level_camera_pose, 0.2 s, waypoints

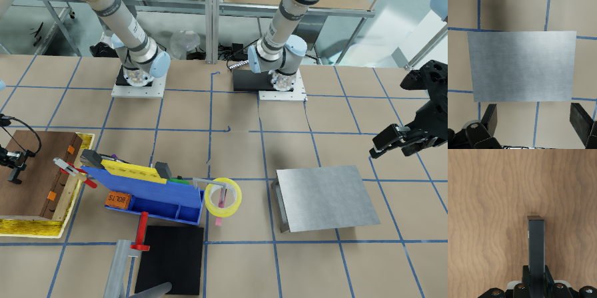R -625 652 279, 0 100 0, 100 0 -2, 15. L 398 401 224, 0 100 0, 100 0 9, 76. Camera 813, 5 87 49, 100 -5 0
R344663320500600500600500498015 L600600306500600500600500509076

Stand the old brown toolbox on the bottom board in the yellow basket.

R344667319500600500600500498000
